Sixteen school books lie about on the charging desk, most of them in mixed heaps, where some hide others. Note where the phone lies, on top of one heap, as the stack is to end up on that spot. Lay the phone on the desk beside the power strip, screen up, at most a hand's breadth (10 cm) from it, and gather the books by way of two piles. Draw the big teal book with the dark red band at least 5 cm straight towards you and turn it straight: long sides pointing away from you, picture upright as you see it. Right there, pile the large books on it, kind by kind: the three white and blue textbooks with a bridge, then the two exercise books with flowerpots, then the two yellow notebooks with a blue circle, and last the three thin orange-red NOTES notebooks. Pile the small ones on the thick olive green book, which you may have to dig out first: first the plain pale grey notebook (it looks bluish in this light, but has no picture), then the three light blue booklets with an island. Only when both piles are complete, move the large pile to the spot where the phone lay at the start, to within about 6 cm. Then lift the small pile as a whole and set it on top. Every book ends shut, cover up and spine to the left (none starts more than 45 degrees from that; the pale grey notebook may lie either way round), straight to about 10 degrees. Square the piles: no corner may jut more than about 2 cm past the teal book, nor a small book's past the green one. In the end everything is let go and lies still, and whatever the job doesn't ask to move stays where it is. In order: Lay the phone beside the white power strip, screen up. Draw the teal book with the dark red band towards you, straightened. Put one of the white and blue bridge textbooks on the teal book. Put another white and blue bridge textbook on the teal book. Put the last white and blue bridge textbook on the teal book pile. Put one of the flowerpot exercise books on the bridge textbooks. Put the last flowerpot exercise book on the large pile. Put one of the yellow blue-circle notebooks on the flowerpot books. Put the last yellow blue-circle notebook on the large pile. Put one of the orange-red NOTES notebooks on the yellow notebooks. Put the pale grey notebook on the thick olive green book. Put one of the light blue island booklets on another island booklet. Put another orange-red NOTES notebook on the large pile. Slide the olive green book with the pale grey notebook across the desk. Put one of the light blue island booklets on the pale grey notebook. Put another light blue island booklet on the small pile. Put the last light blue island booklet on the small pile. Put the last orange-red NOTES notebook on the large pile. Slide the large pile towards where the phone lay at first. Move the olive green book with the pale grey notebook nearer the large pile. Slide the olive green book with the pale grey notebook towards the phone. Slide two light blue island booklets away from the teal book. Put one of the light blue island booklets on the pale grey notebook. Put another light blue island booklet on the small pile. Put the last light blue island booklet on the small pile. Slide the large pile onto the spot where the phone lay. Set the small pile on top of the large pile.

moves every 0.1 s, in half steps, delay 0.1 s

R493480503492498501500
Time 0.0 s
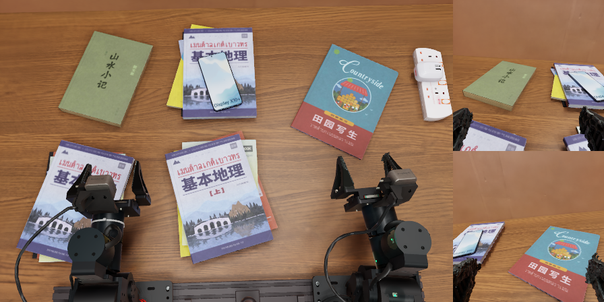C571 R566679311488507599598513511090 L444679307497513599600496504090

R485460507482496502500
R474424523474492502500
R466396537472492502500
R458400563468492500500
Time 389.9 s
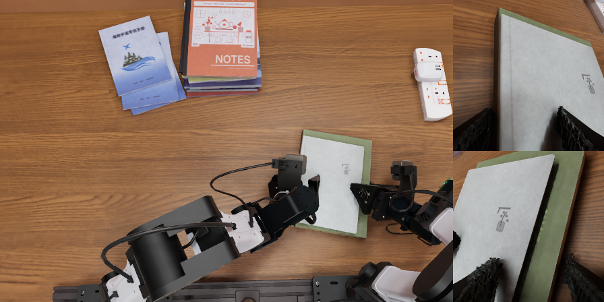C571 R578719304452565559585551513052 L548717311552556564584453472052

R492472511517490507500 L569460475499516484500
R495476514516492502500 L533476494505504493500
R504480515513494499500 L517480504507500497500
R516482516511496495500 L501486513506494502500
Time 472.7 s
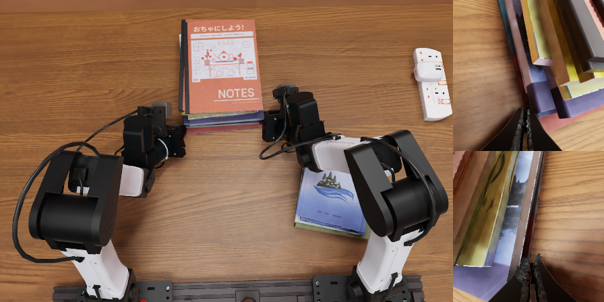C571 R521723350455567559589537525000 L473721343544559568588457481000

R350484331463426545500 L632490383481562465500
R350484331465426546500 L630490381481560465500
R351482333465426546500 L630490386481560465500
R351482336465426546500 L630490389481562465500
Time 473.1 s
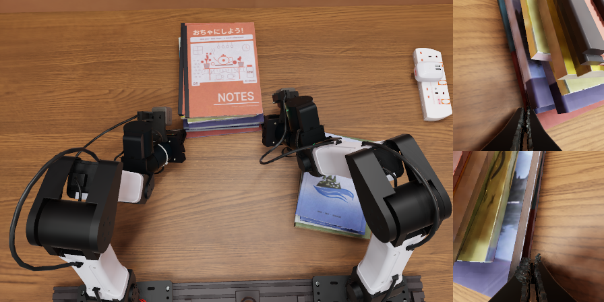C571 R521723347455568558589538525000 L472721340543559568588457481000

R378488377474442533500 L599494426487544476500
R405494416484458523500 L567500457494528488500
R431496442491472513500 L539500476498514499500
R459500461495484504500 L510502493500502507500
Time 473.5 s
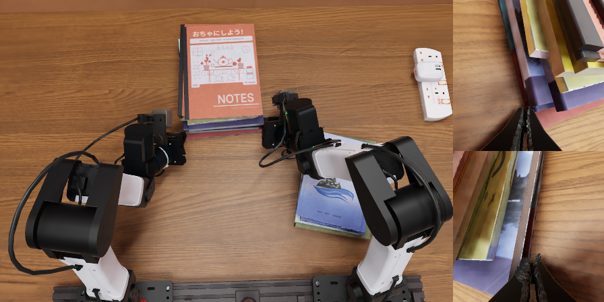C571 R521723347457568559590536525000 L472721339541559569589459482000

R481496472497488500500 L487500494499496512500
R503490482500494497500 L467496499501490513500
R505472482498492499500 L462478498499492512500
R511454481498492499500 L461460497500494510500
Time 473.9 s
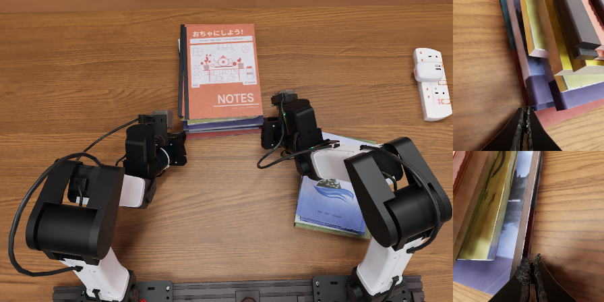C571 R522723346458570558591534524000 L472721338540561568590460483000

R509416487502492501500 L466422500503494510500
R507380497508494503500 L469384510511496508500
R500382514514494508500 L478386528521498505500
R490386539525496513500 L486392551532498503500
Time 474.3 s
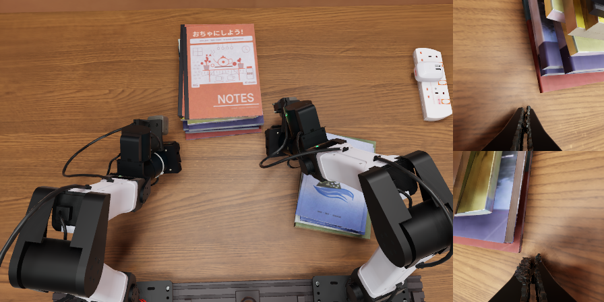C571 R525721338462579548592532522000 L468718331536571561592462490000

R484404543527496514500 L489416554530498502500
R489418534524496512500 L489426546526500501500
R489420534522496511500 L492426546526500501500
R487420532522496511500 L492424546526500501500
